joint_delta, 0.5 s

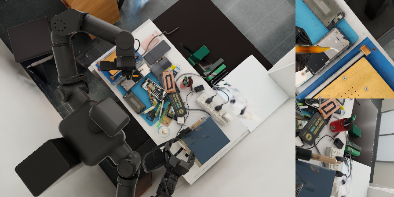R joints 74 -42 -131 -148 -132 66 -1, 263 -323 273, 76 25 -60, 30 -95 -2, 103. L joints 40 137 58 -116 7 -66 -66, 282 147 161, -2 1 -100, 63 78 0, 11. Camera 190 -130 1224, 8 10 -99, 77 -64 0

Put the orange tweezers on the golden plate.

L325278282491596530326489
